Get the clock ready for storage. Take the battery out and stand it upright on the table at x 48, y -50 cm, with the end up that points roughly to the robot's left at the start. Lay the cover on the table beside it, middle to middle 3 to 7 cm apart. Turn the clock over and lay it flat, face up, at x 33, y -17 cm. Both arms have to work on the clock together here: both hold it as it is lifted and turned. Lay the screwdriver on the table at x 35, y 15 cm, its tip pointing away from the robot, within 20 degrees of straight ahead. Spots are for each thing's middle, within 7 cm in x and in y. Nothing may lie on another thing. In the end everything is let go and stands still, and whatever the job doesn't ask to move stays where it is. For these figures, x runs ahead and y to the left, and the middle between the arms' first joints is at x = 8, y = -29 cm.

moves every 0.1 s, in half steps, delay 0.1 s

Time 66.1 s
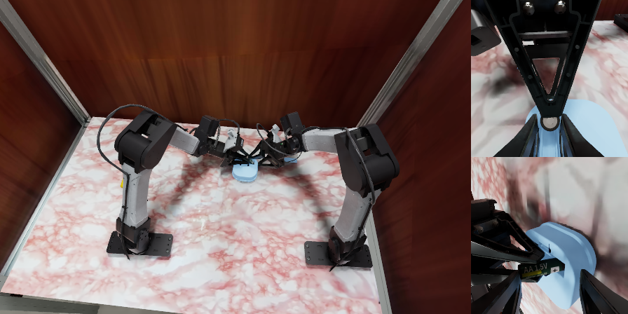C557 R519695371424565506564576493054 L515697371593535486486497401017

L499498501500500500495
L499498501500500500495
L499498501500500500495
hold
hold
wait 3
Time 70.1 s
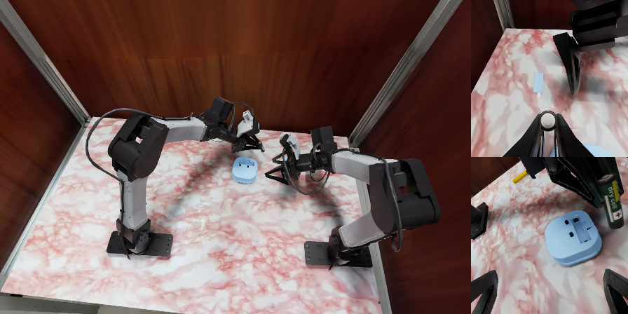C557 R531682354412545513533541585097 L526681376588547494496495400013

R500484477534486505500 L564552540489464531490
R497486477534484505500 L567552540493462530490
R494488475537484505500 L568552545495458528490
R493488476534486505500 L561550543496460527490
R488490477533486504500 L558556540496460524490
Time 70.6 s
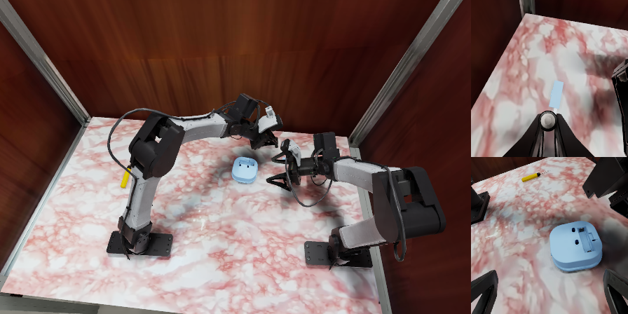C557 R531681351409540515525520595097 L541684383580560508515493401013

R484492482528486503500 L553556540499460521490
R483496480525486503500 L547558538500464520490
R484496482521488504500 L537556531499468518490
R489498483513492501500 L521550524499476516490
R493498485504494501500 L516548521500478511490
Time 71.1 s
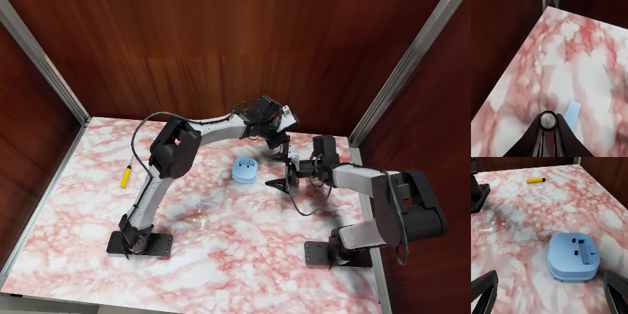C557 R529680350408536516518502598097 L551688388571567520532495405013

R494496489 L514550517502480510490
R494496489 L516554513500480511490
R494496489 L516554510500482508490
R496496490 L516550510500484508490
R497496494 L513546513500484508490
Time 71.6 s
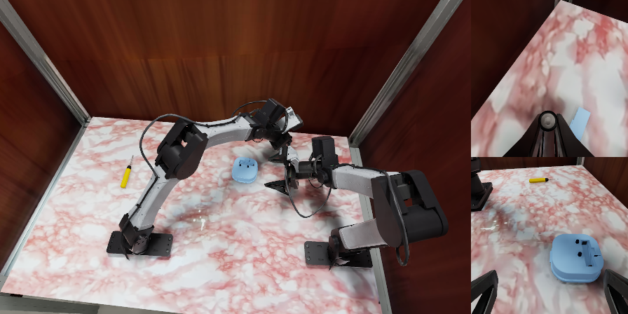C557 R528681349408536515517501599097 L554692390567569527540497408013

R500496497 L513546513501484507490
L510546507501486507490
L507544504500490508490
L507538504501492507490
L506534506500494506490
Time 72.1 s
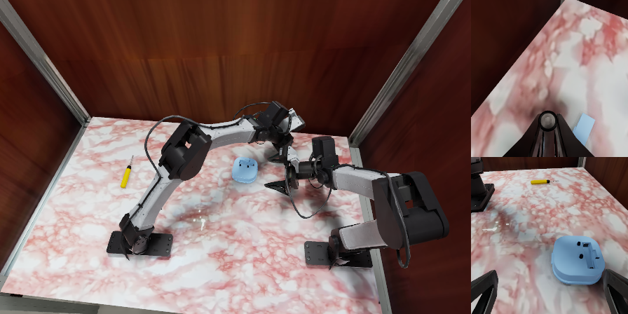C557 R528680348407535515516501599097 L555694391565570530544497410013

L503534503500494506490
L503536503500494506490
L501534501500494506490
L501520501
L501504501
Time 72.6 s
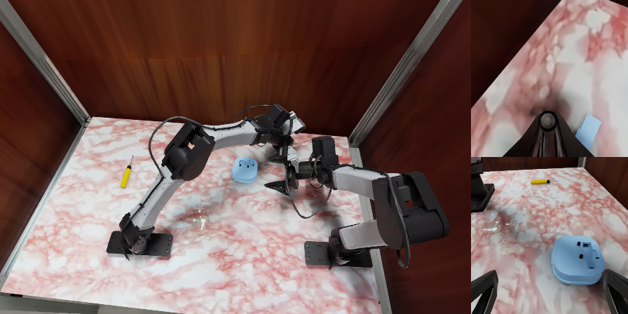C557 R528680348407535515516501599097 L555698391562572531546498411013

L503494503
L501496501
hold
L501496499
L501496499
hold
L500504500
L500510500
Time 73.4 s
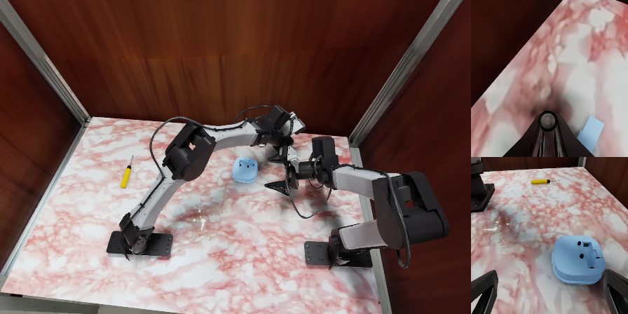C557 R528680348407535515516501599097 L556698391562571532547499412013

L499512499
L496522496
L494530494
L491534494
L490542493494502506490
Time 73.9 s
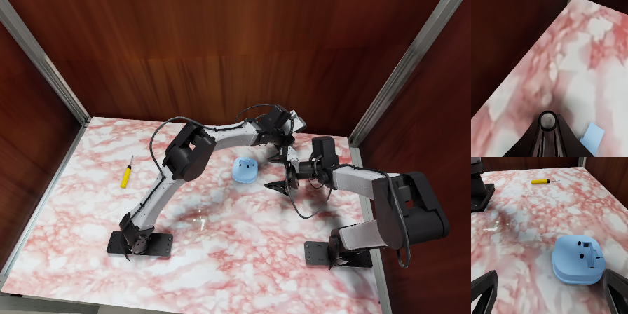C557 R528680348407535515516501599097 L557697393564569534547500412013

L489544492493502507490
L487542490493500507490
L489534492494500506490
L489530492494500506490
L487530493496500507490
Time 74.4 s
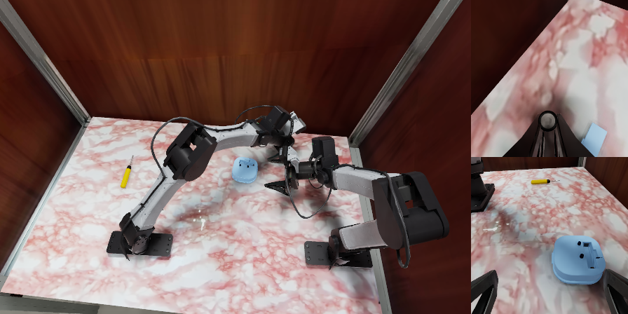C557 R528680348407535515516501599097 L557699393564569534547500412013

L489530492496500507490
L489528492496500504490
L489528492496500504490
L493520496
L497506500
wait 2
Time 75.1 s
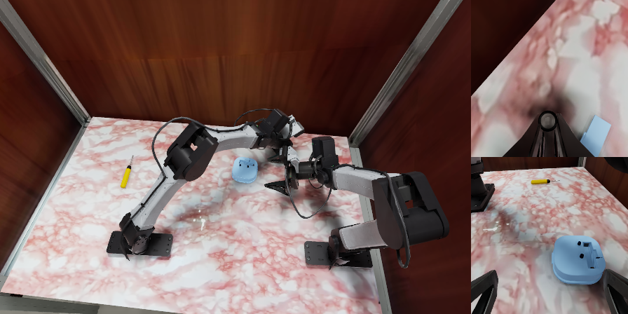C557 R528680348407535515516501599097 L556703391562571532547499412013

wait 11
L500498500500500500540
L500498500500500500540
L500496500500500500528
L500496500
hold
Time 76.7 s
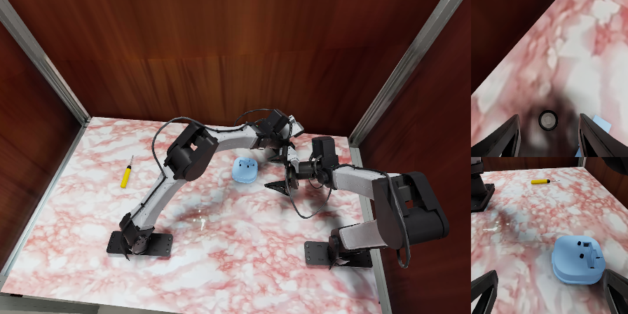C557 R528680348407535515516501599097 L556703391562571532547499412053

L500496500
L501496501
hold
L493488496
L487478493
L473462485
L466432483
L466394483504510493540
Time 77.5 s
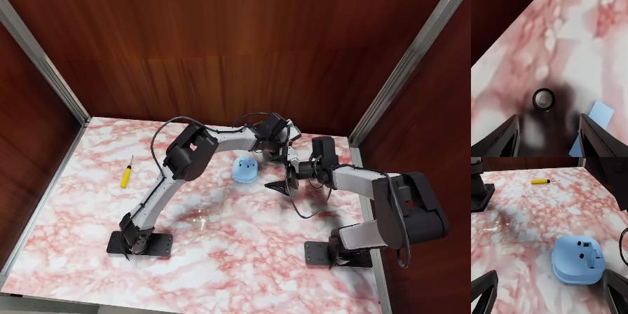C557 R528680348407535515516501599097 L552706388559575530547498412054

L466376486503520489540
L474396495503520489522
L462416491503524489500
L447434479501528490500
L436434468500534489500
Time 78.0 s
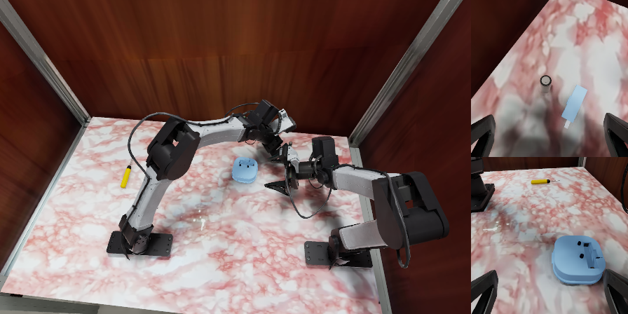C557 R528680348407535514516501599097 L544691386564573524540495408097

L457436475503528489500
L459438471504530484500
L446450467505530483500
L429456464503532483500
L449454481505526483500
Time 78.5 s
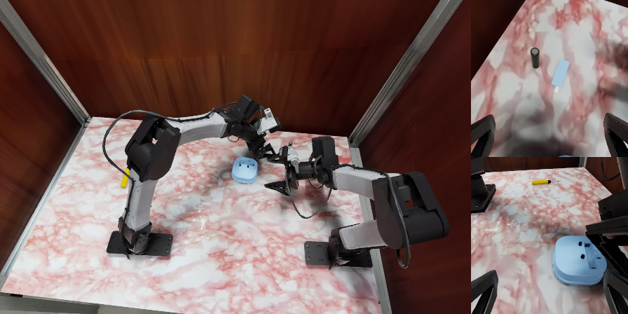C557 R528680348407535514515501599097 L531687381570571511526490404097

L452458478507528479500
L443470467508530477500
L429478461507532476500
L450472476508524477500
L456476476511526474500
